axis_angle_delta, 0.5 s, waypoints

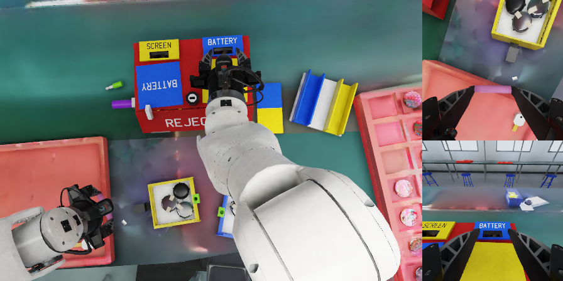R 562 10 154, 85 5 -53, 6 -100 0, 55. L 208 310 65, 9 -6 -99, -90 -44 -5, 67. Camera 301 -1 868, 9 5 -99, 0 -100 -5

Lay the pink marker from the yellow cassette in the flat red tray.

right position: 0.0 0.0 0.0; gripper: 5.6
left position: 0.0 5.5 -1.0; rotation: 0.03 0.01 1.00 6.9; gripper: 5.7
